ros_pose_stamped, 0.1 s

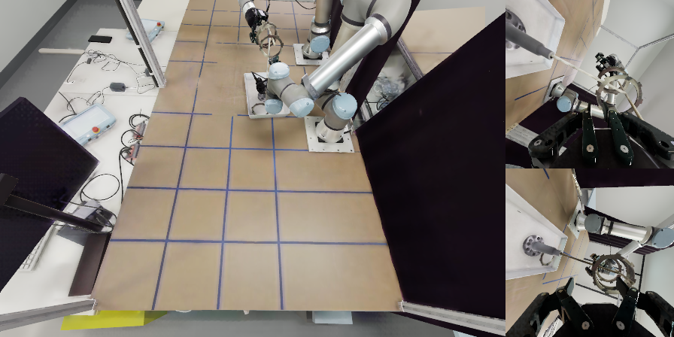R 396 -46 297, -34 93 -18, -30 7 95, 87. L 319 154 298, -10 -99 0, 50 -5 87, 27. Camera 454 1085 914, -2 -47 -88, -100 -1 3
right_pose: {position: {x: 0.3955, y: -0.0465, z: 0.2969}, orientation: {x: 0.231, y: -0.732, z: -0.641, w: 0.027}}
right_gripper: {position: 0.0871}
left_pose: {position: {x: 0.3189, y: 0.1542, z: 0.2977}, orientation: {x: 0.691, y: 0.146, z: -0.218, w: 0.674}}
left_gripper: {position: 0.0265}

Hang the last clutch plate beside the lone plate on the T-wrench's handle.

right_pose: {position: {x: 0.3978, y: -0.0541, z: 0.2959}, orientation: {x: 0.231, y: -0.731, z: -0.641, w: 0.027}}
right_gripper: {position: 0.0872}
left_pose: {position: {x: 0.3187, y: 0.1541, z: 0.2979}, orientation: {x: 0.691, y: 0.145, z: -0.218, w: 0.674}}
